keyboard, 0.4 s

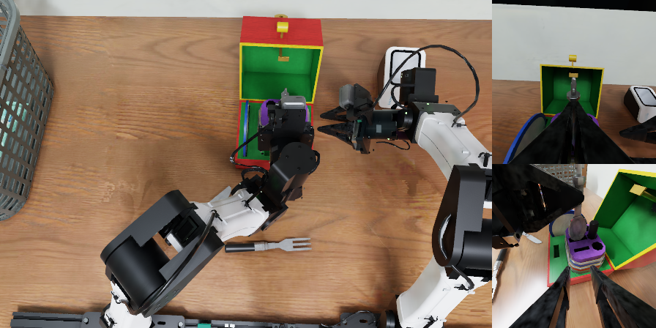R 158 765 372, -88 42 22, 25 2 97, 28. L 70 714 392, 3 10 99, 100 -3 -3, 6. Camera 893, -1 94 35, 100 1 0

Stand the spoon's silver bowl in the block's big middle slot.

L> d2 f11 e1 j1 x6
